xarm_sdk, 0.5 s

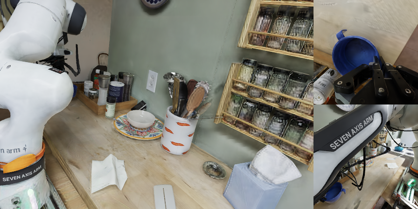R 332 626 77, 8 -14 -99, -30 94 -16, 7. Camera -84 -513 495, 69 62 -37, 71 -68 17
arm.set_servo_cartesian([332.1, 626.4, 76.9, -170.8, 1.8, -162.2])
arm.set_gripper_position(66)

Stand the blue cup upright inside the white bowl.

arm.set_servo_cartesian([322.5, 613.1, 88.9, -169.7, 0.0, -163.1])
arm.set_gripper_position(0)
